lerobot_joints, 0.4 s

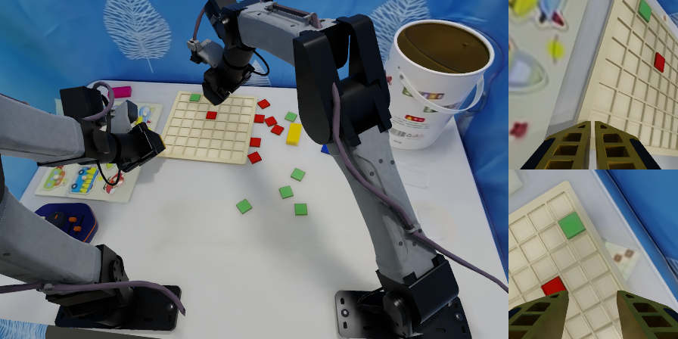R joints 32 143 126 -50 -10 -21, 474 99 49, 23 37 -90, 82 -57 -2, 42. L joints 14 89 31 1 28 -17, 328 232 20, 58 -33 -74, 20 -83 52, 2. Camera -79 -21 555, 55 5 -84, 4 -100 -4
{"right_j1.pos": 31.8, "right_j2.pos": 142.7, "right_j3.pos": 126.4, "right_j4.pos": -50.5, "right_j5.pos": -10.2, "right_j6.pos": -20.9, "right_grip.pos": 45, "left_j1.pos": 13.7, "left_j2.pos": 89.3, "left_j3.pos": 31.0, "left_j4.pos": 1.5, "left_j5.pos": 27.9, "left_j6.pos": -16.7, "left_grip.pos": 2}

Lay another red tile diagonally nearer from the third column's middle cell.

{"right_j1.pos": 27.3, "right_j2.pos": 137.1, "right_j3.pos": 122.0, "right_j4.pos": -60.9, "right_j5.pos": -12.9, "right_j6.pos": -43.2, "right_grip.pos": 45, "left_j1.pos": 13.6, "left_j2.pos": 89.7, "left_j3.pos": 31.0, "left_j4.pos": 1.0, "left_j5.pos": 27.3, "left_j6.pos": -16.6, "left_grip.pos": 2}
